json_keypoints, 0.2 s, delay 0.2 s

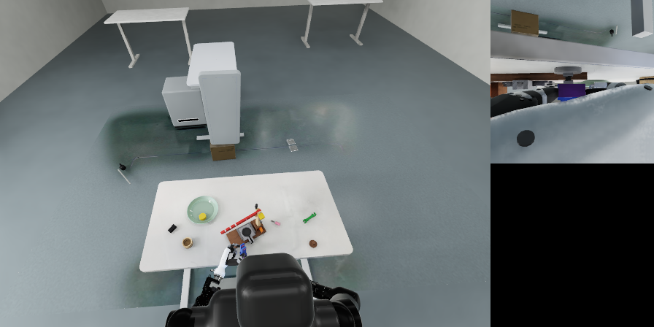R 272 25 33, 77 43 -46, -47 88 2, 22, tips -26 117 185, -32 165 206, -38 125 157, -59 130 148, -79 136 140. L 330 56 87, 25 -96 12, 97 26 5, 26, tips 10 115 196, 12 176 203, 23 127 151, 45 133 146, 66 138 140. Camera -45 34 1238, 65 -2 -76, -5 -100 -2
{"right": {"points": [178.7, -26.6, 88.4, 281.7, 6.5, 32.3, 261.7, 43.6, 33.2], "thumb": [-26.4, 117.2, 185.3], "index": [-32.3, 165.1, 205.8], "middle": [-38.2, 124.8, 157.0], "ring": [-58.6, 130.3, 148.2], "little": [-78.9, 136.4, 140.3]}, "left": {"points": [300.0, 171.7, 71.9, 352.1, 62.3, 87.8, 307.4, 50.5, 85.7], "thumb": [9.6, 115.5, 196.5], "index": [11.9, 176.5, 203.0], "middle": [22.9, 127.2, 150.8], "ring": [44.6, 132.9, 145.6], "little": [65.9, 137.6, 140.2]}}

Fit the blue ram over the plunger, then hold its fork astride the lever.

{"right": {"points": [180.4, -30.7, 83.4, 278.6, 14.7, 30.4, 269.3, 32.3, 31.9], "thumb": [-26.4, 116.8, 185.5], "index": [-32.3, 165.0, 205.7]}, "left": {"points": [299.7, 171.6, 72.1, 339.4, 59.0, 87.3, 320.1, 53.8, 86.4], "thumb": [9.6, 115.1, 196.5], "index": [11.8, 176.6, 203.0]}}
